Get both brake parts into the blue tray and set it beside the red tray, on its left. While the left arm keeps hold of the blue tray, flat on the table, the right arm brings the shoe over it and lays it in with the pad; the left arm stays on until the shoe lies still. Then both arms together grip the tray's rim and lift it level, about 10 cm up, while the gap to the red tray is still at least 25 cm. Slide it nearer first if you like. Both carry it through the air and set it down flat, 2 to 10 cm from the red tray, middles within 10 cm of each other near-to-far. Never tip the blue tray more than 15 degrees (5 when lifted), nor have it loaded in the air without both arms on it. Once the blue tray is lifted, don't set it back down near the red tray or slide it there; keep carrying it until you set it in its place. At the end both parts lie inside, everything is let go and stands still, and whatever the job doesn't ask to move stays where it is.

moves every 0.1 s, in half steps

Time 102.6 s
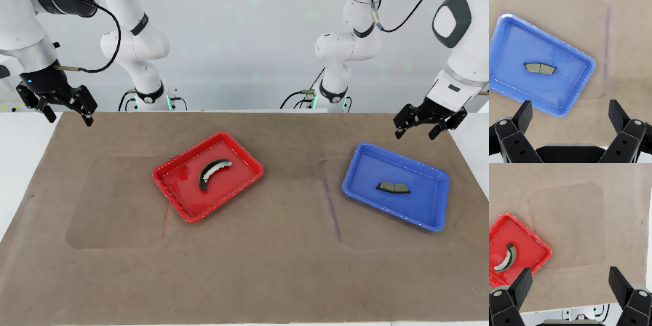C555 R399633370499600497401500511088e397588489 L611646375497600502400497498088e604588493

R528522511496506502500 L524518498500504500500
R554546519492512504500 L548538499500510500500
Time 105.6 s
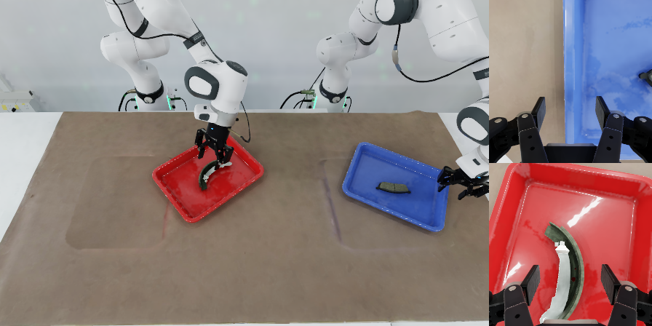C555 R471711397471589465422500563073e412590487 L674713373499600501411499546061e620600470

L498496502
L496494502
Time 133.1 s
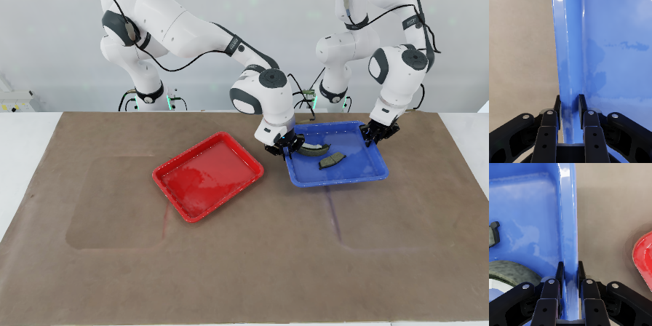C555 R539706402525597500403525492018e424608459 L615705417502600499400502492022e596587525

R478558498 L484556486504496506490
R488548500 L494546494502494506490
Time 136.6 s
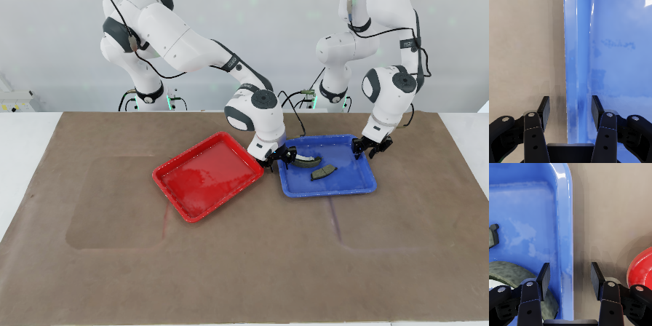C555 R535721401524597501403524493052e425612455 L615720416501600499400501492052e599586511

R524450508 L490450504502496504500
R518412506 L492410504
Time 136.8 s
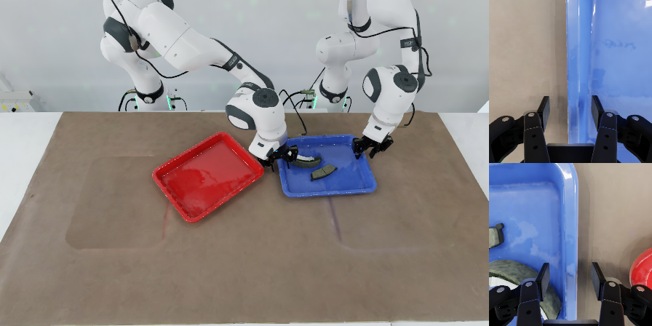C555 R536719401524597501403524492052e425611456 L615719415501600500400501491052e599586512

R510380506 L494374504
R484364506 L512354510
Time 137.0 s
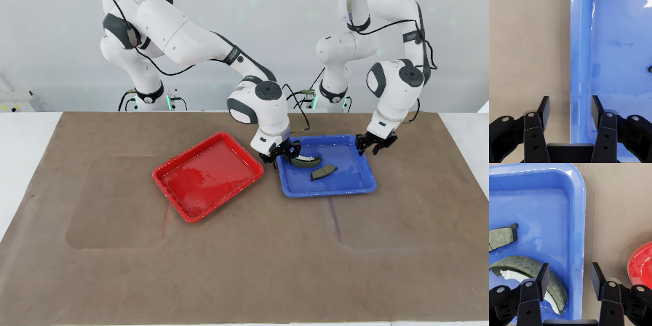C555 R537711400524597500403524492052e425609458 L616711415501600500400501490052e598586517

R462360505 L528352517
R436372503 L550366523
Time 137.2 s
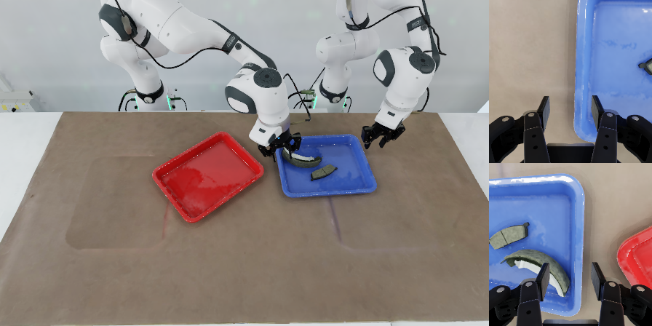C555 R535704400524597500403524491052e423606461 L617703415501600500401501489052e597586522

R422388500 L567382525
R440428507 L552420523
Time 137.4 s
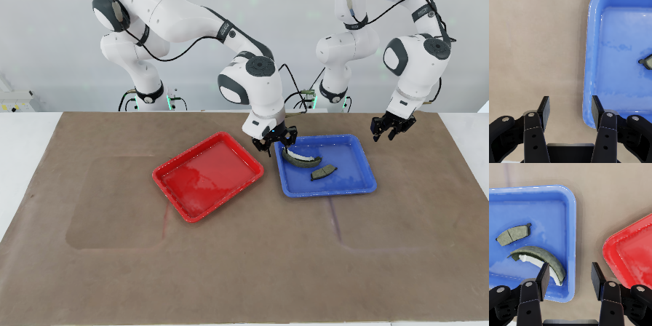C555 R529692397524597500403524491052e419601465 L623693416500600499401500488052e596587527

R462466515 L530454517
R486492524 L506478512
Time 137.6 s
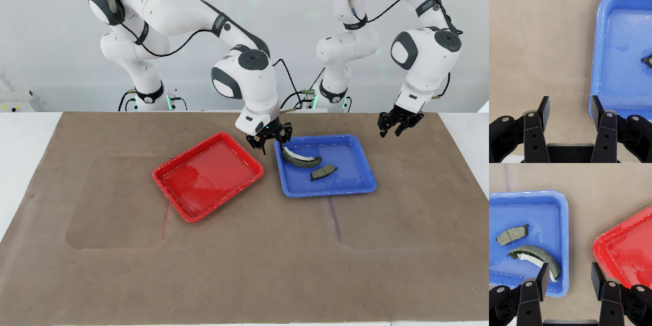C555 R525689397523597499403523492052e417599468 L626690417499600498401499488052e596588529

R499504528506500496500 L494490510504506500500
R504504524506500496500 L494490510504506500500
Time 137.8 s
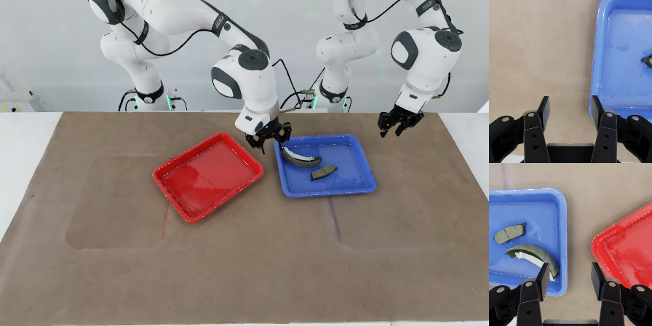C555 R525690398523597500403523491052e417599468 L626689417499600499401499488052e596588529

R506500520506500494500 L494490510504506500500
R504496514504500496500 L494490508
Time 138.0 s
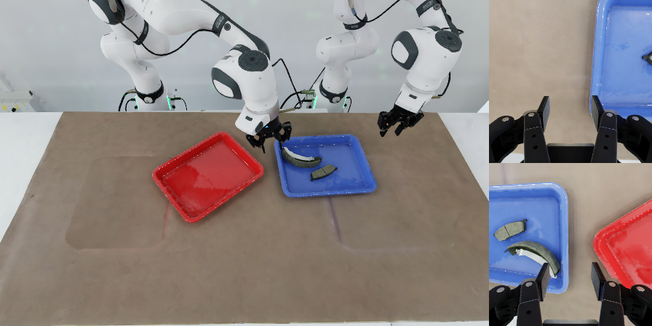C555 R526690399524597502403524492052e417599468 L626689418499600500401499489052e596588529

R502494506 L494492504
R500494502 L494494502
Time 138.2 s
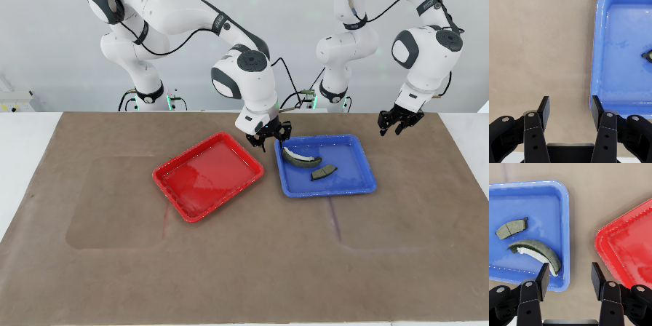C555 R526690400524597503403524492052e417599468 L626689418499600500401499490052e596588529

L496496502
L496498502
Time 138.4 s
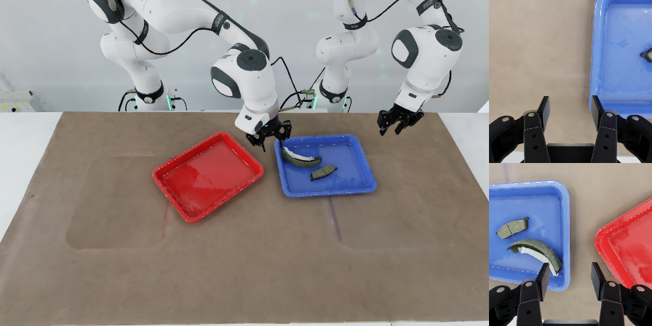C555 R526689400525597502403525492052e416599468 L626688418499600500400499491052e596588529

hold
hold
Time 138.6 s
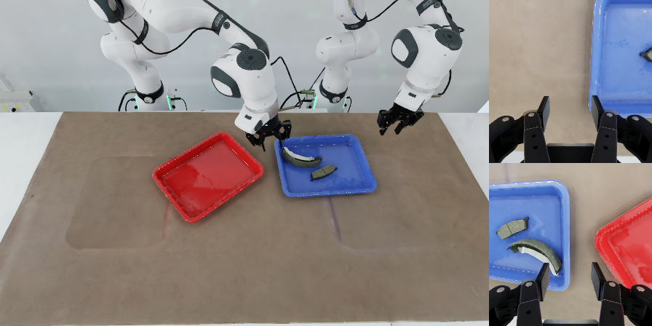C555 R526689400525597502403525492052e416598469 L626688418499600500400499491052e595588530

hold
hold
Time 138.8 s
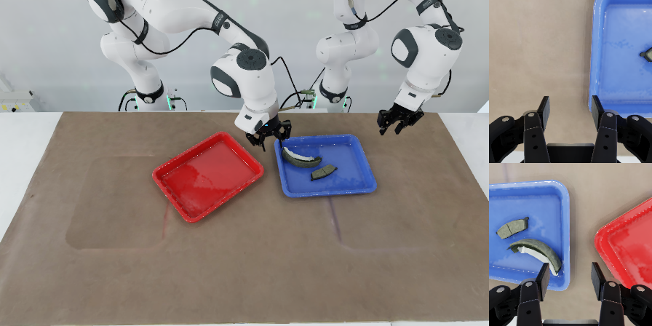C555 R525689400525597502403525492052e416598469 L626688418499600500400499491052e595588530

hold
hold
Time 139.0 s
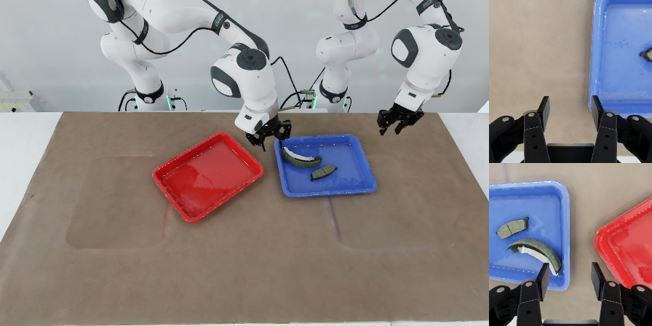C555 R525689400525597502403525492052e416598469 L626688418499600500400499491052e595588530

hold
hold
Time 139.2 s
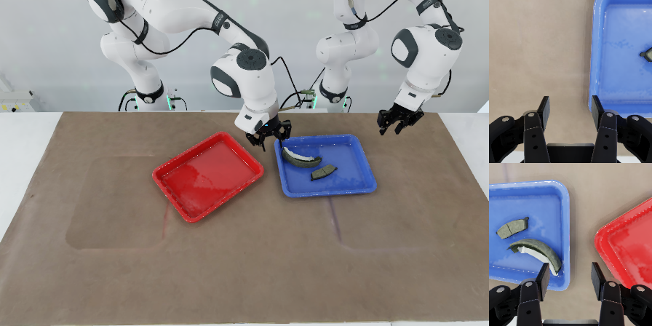C555 R525689400525597502403525492052e416598469 L626688418499600500400499491052e595588530

hold
hold
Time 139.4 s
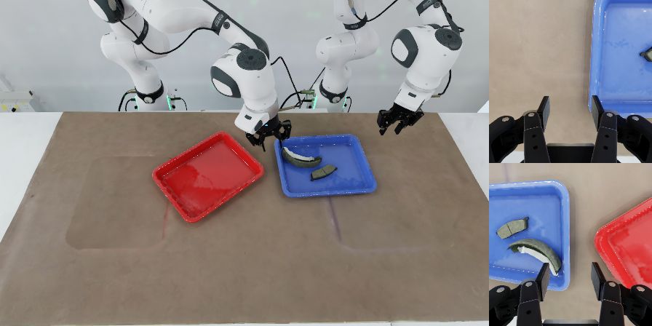C555 R525689400525597502403525492052e416598469 L626688418499600500400499491052e595588530

hold
hold
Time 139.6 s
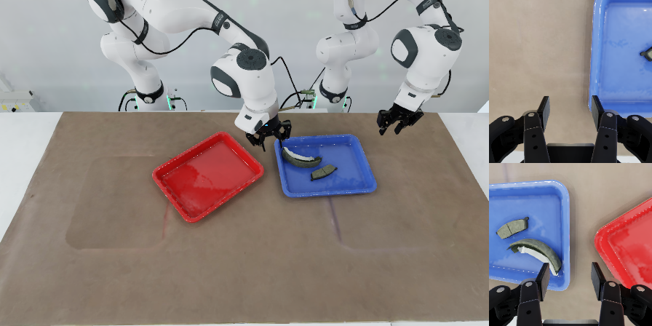C555 R525689400525597502403525492052e416598469 L625688418499600500400499491052e595588530

done
